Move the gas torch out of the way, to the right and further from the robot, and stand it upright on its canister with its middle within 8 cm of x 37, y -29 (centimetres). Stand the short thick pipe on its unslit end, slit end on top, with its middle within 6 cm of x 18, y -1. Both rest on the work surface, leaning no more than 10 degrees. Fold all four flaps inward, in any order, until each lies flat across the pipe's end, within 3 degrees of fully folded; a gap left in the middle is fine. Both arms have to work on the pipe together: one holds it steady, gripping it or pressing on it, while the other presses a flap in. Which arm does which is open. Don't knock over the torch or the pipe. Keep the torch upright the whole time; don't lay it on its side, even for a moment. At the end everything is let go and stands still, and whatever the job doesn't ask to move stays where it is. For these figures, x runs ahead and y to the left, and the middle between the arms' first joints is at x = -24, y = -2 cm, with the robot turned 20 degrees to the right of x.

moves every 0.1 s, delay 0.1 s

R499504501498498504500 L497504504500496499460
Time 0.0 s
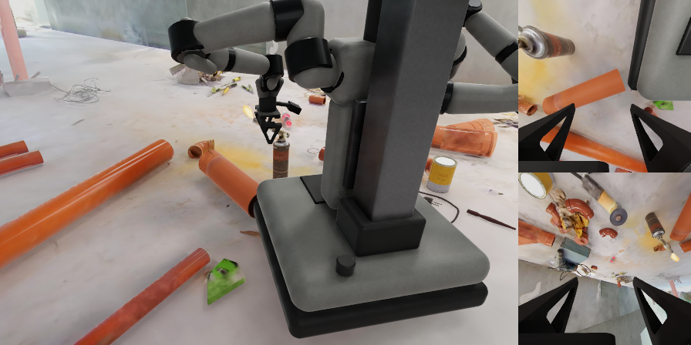C529 R608564530488582557402501479089e665561455 L504616516500600502518502402089e458530454

R498508503496497508500 L493508508500491498460
R498516506493494516500 L485516516500483497460
R497520507491492521500 L481522520499478495460
R497524508487492525500 L476528522499474492461e498523508
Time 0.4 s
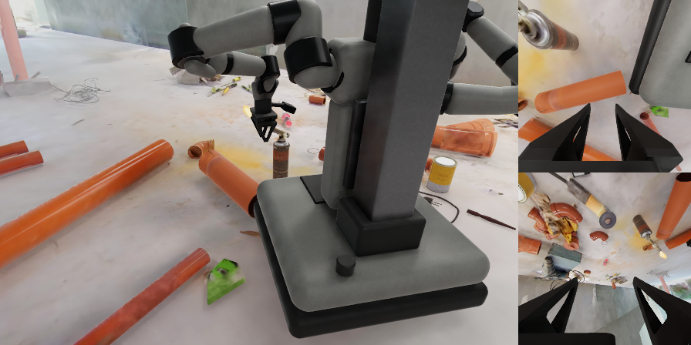C529 R606569532471583548405482473089e665563455 L500619520504600501534500406032e458534455

R495524509486492526500 L474531520499473490477e498524505
R493526509485493527500e497519514 L470530520502473488500
R492524509485493526500e496520517 L470529520504475485500
R490519510485495525500 L466530510504476483500
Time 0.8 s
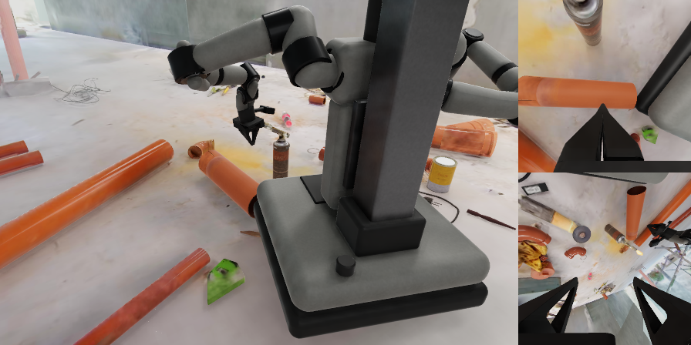C529 R603581535437574525422443474089e664569458 L490629530519598507565493425000e456543456

R490517511485496524500 L460529506505476484500
R488519508484497522500 L460525502507477484500
R488519509484498520500 L460523499509477483500
R486516508483498519500 L460522494510477484500
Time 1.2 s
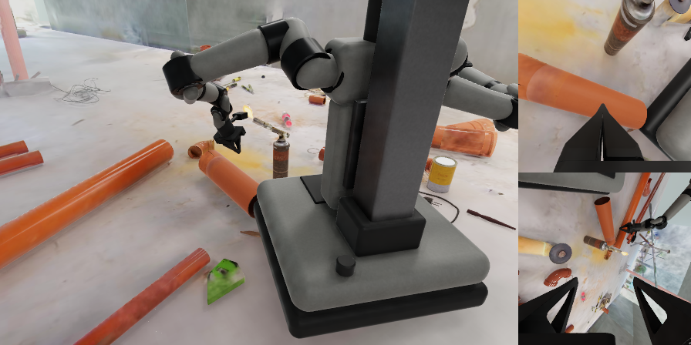C529 R599591538415552506447416489089e662574465 L477639533539589525582479447000e454547450

R485516508482499518500e497498522 L459522491511478485500
R484516507481500517500e497496521 L463521486511479486500
R483517508480501517500 L465521483512478486500
R481518509478503516500 L468521479513478487500
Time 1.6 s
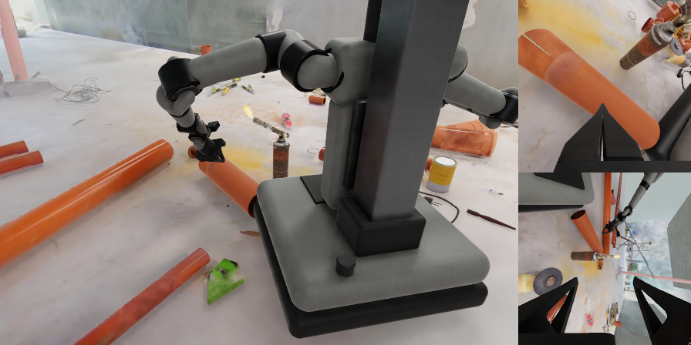C529 R593600540404528494471405516089e660575473 L463646531545572553589467469000e454549443

R477516508477504516500 L470523475513478487500
R473516509475506514500 L477525473510480489500
R471517510473508512500 L482523477509482491500
R470518509472509509500 L489515485507487494500
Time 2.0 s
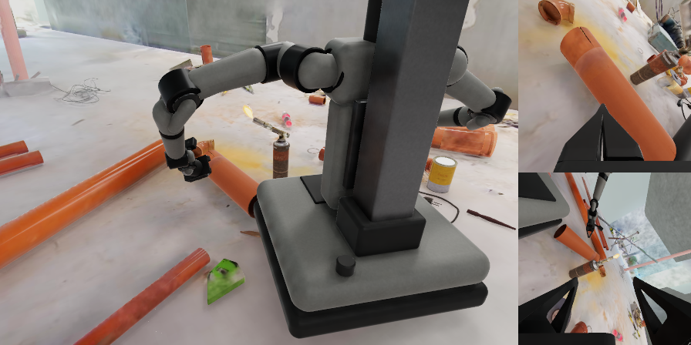C529 R583610542400505495493414551089e656577480 L451653523535554576589456490000e454554439

R470520507471510506500 L494510491505491497500
R470521506471511503500 L499505496503496499500
R468521504471511502500 L499502499
R467520502471513501500
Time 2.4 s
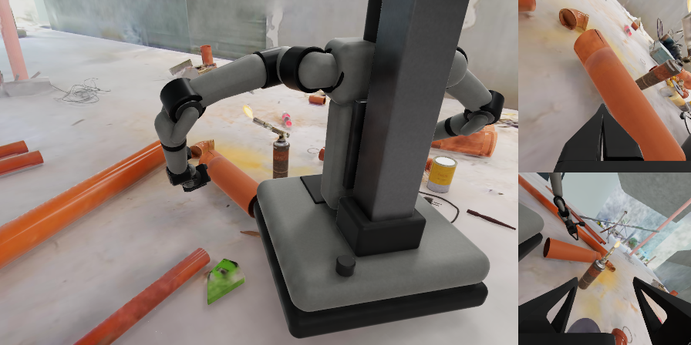C529 R571620545401499511510444582089e654578481 L449657520529548583588453496000e455558437

R468521502471515499500
R468521500474517497500
R468524498475518496500e497509491
R468523496477520494500e494514491
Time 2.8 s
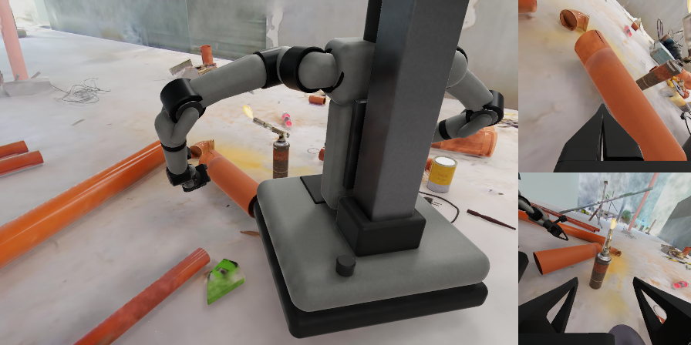C529 R558629546406511532529478593089e653579479 L449657520529548583588453496000e455559437

R466521495479521493500
R468515493484518493500
R473511496487516493500
R482506498492511495500
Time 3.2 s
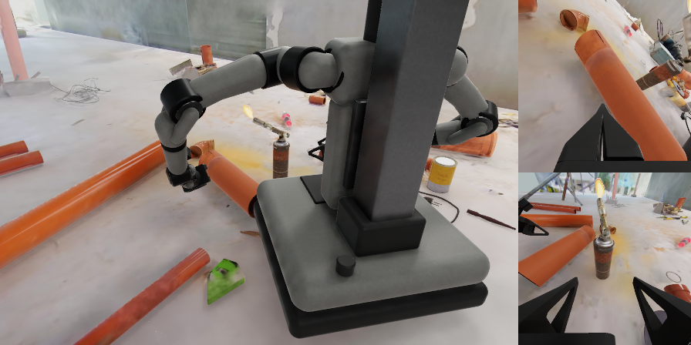C529 R547640544421533551553497585089e650585476 L449657520529547583588453496000e455559437

R486501498496506497500e488517491
R493498500499503499500e494512492
R496497500
R499498501
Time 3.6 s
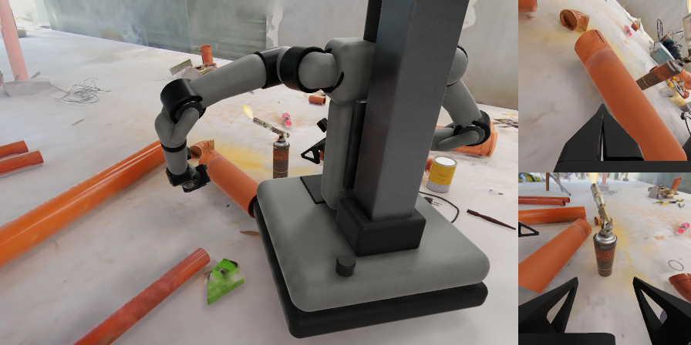C529 R543641542426540555560501580089e646590475 L449657520529547583588453496000e455559437

R500497502
R500497502
R500498502
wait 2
R488505508501500501500
R477512516502500502500
R477510514501499503500
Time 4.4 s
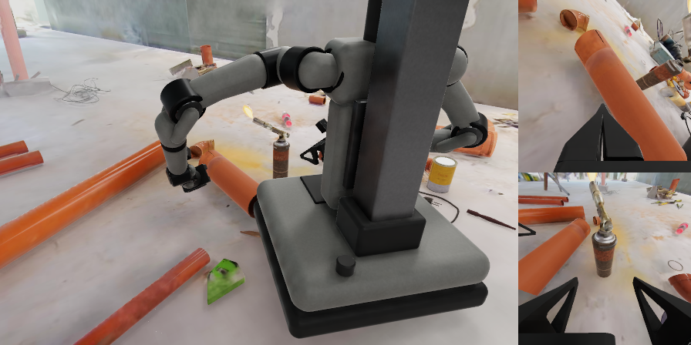C529 R541643544427540556561500580089e643593474 L449657520529547583588453496000e455559437

R476507514501499503500e473523494
R474509518502499503500e467524495
R474513518
R474514513
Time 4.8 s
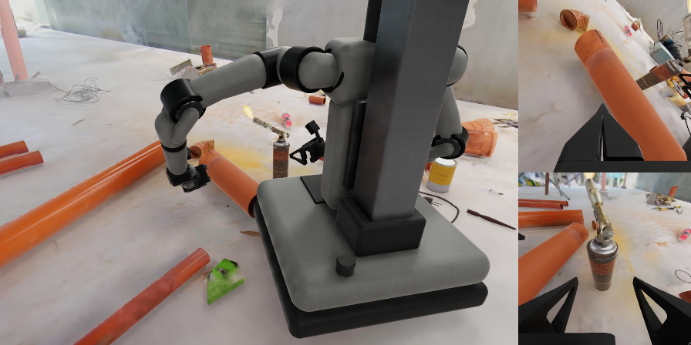C529 R532647552426536557560499580089e631601475 L449657520529547583588453496000e455559437

R473509517
R473506519
R475503517e470508507
R484501511e480506502
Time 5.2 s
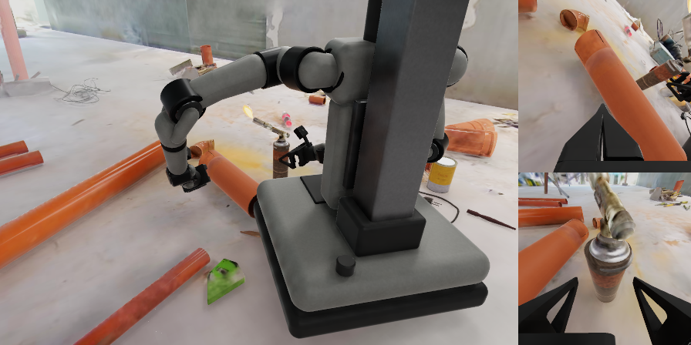C529 R522653557425536556560500580089e620605477 L449657520529547583588453496000e455559437

R489501509
R489505507
R493504506
R497499504500500501460
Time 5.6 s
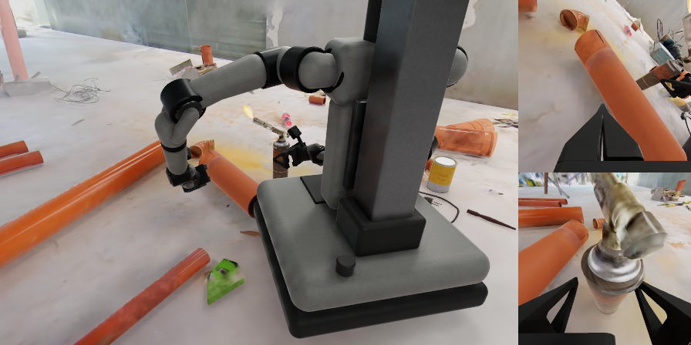C529 R517655559425536556560501580089e614606478 L449657520529547583588453496000e455559437

R500497504501500501460
R500498502500500501460
R499499500500499501460
R499499500500499501460
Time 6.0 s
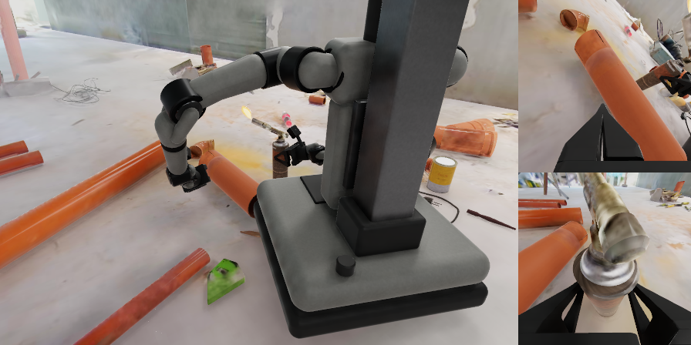C529 R517654560425536556560500580065e613606479 L449657520529547583588453496000e455559437

R499499500500500501460
R499495500
R499491500
R499483500
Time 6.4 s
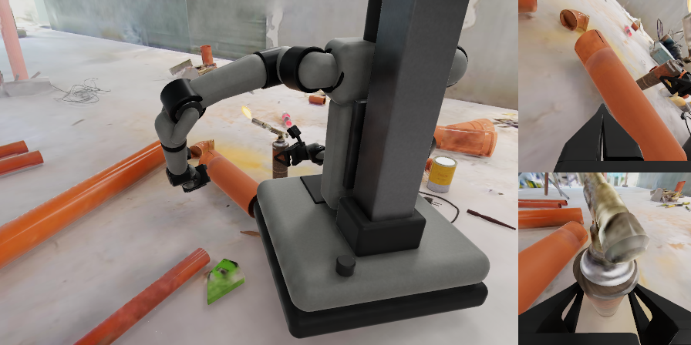C529 R517654560425536556560501580065e613606479 L449657520529547583588453496000e455559437

R500476502
R499479503
R498488502
R499495501
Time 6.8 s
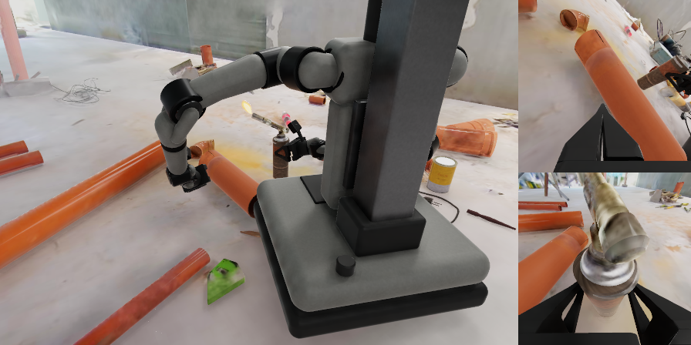C529 R517649561425536556560501580065e615606479 L449657520529547583588453496000e455559437

R499496500
R499496501
R499495501
R499495501
R499496501
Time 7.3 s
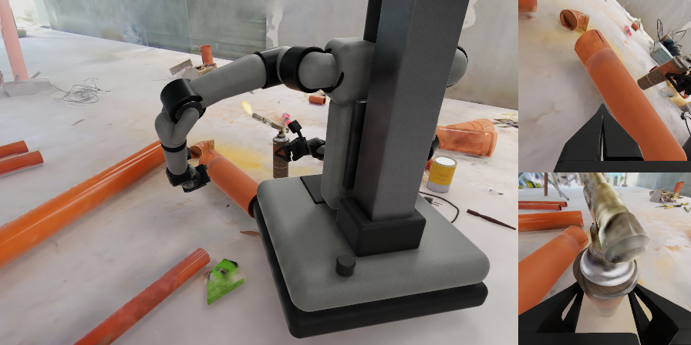C529 R517649561425536556560501580065e615606479 L449657520529547583588453496000e455559437

R499497501
hold
hold
hold
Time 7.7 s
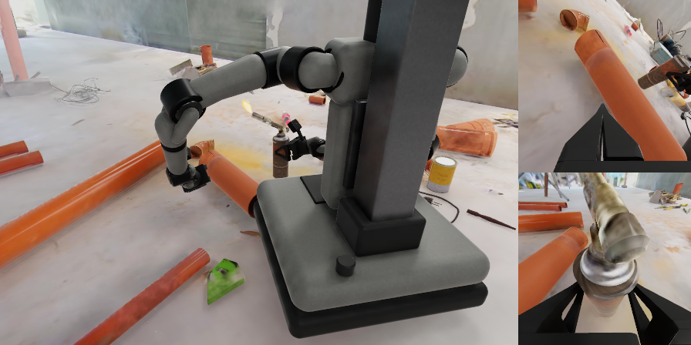C529 R517648561425535556560501580065e615606479 L449657520529547583588453496000e455559437

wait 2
R507497513500502500490
R514495526500504500490
R513496523500503499490
R516496527500504499490
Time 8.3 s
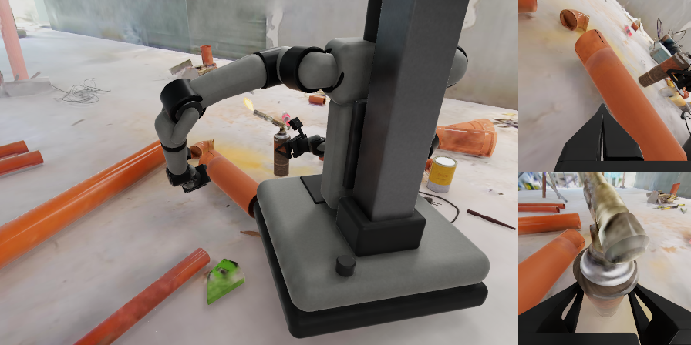C529 R520647565427535558562501578065e615605480 L449657520529547583588453496000e455559437

R514496527499504500490
R518496533499505500490
R521495537501505500490
R518496535501505500490
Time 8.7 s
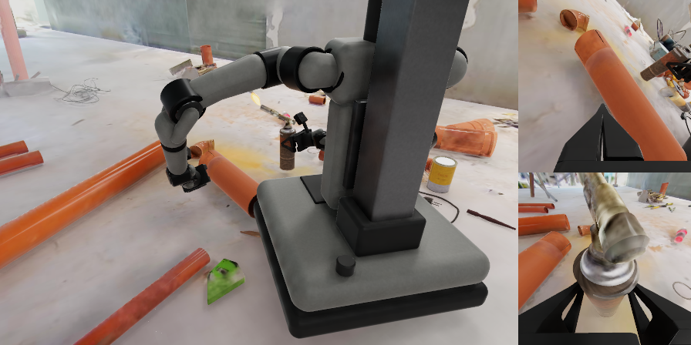C529 R526645576431536562567500574065e615604484 L449657520529547583588453496000e455559437

R515498529500504501490
R515500530500505501490
R516502533500505501490e485499509
R517503534500505500490
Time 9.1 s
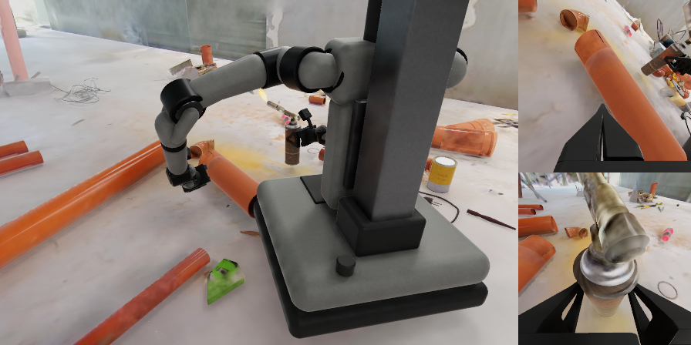C529 R532646588435536567572501570065e612603488 L449657520529547583588453496000e455559437

R515504531501505501490
R510504526501504501490
R510504522501503500490
R507501517501502500490
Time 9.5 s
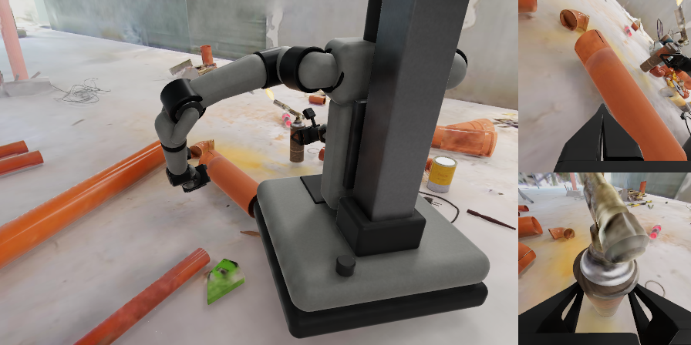C529 R538649598439537571576501565065e607601492 L449657520529547583588453496000e455559437

R506502513
R504504511
R504505508
R503504506
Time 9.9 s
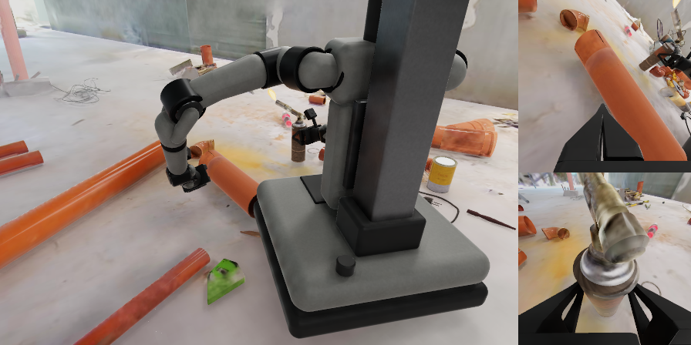C529 R540651602441536572577501564065e604600495 L449657520529547583588453496000e455559437

R502502506
R502503505
R502503504
R501503504
